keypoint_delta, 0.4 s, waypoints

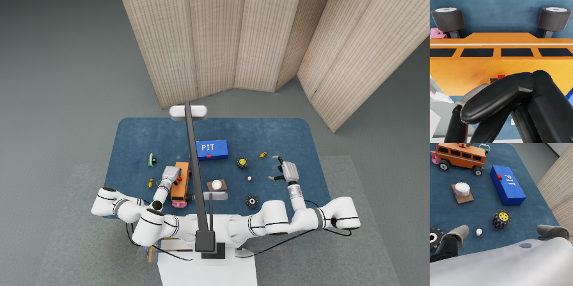R 301 1044 413, -72 55 41, 25 -34 91, 98, tips -5 66 147, -11 154 152, -14 79 81, -30 80 71, -46 83 61. L -226 1171 395, 39 92 -2, 6 0 100, 33, tips 0 89 126, 20 120 148, 18 80 81, 34 81 71, 54 79 71. Camera 1288, -1 88 48, 100 1 0

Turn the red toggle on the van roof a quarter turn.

L500506499500500467504500533t498506490i500487495
